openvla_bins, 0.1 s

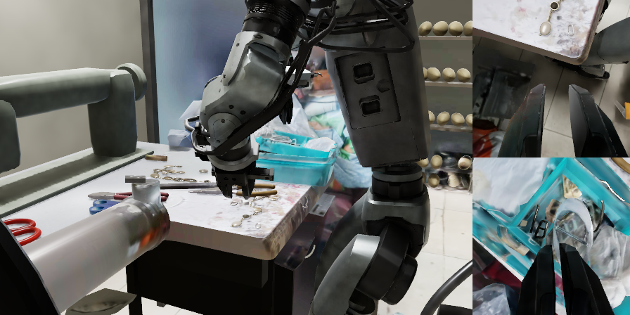R 111 -85 982, 13 99 0, -92 12 -37, 4. L 3 51 617, 9 61 78, 99 4 -14, 17. Camera 311, 0 -96 -28

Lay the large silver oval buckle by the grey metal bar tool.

127 132 130 128 127 128 53 128 128 128 128 128 128 54
